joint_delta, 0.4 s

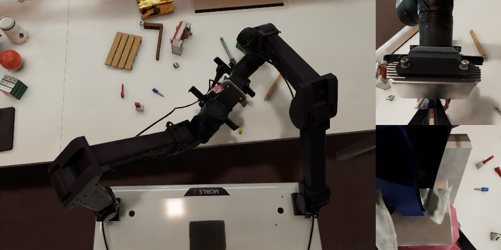R joints 19 131 113 -81 -47 -136, 354 -51 94, -37 65 -67, 59 72 37, 48. L joints -60 93 57 8 -30 11, 311 -53 168, 79 -42 -45, -59 -72 -36, 8. Camera -36 55 902, 33 0 -95, -3 -100 -1

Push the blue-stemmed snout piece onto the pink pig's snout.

R500500501499500500457 L502506499505501500492
